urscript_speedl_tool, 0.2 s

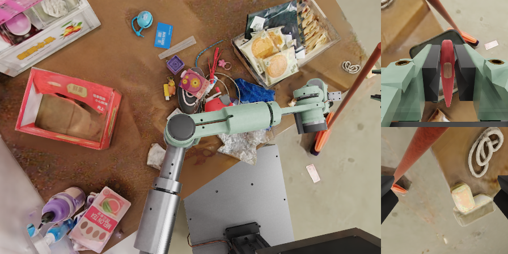R 733 881 176, -4 96 27, -15 -27 95, 75. L 536 857 113, 63 78 5, 8 0 -100, 12. Camera 960, 9 100 2, 100 -9 0

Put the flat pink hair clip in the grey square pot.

speedl(in_tool([0.000, 0.000, 0.000, 0.00, 0.00, 0.00]), a=5) # right
rq_move(0) # right
speedl(in_tool([0.028, -0.007, 0.043, 0.00, 0.00, 0.00]), a=5) # left
rq_move(255) # left
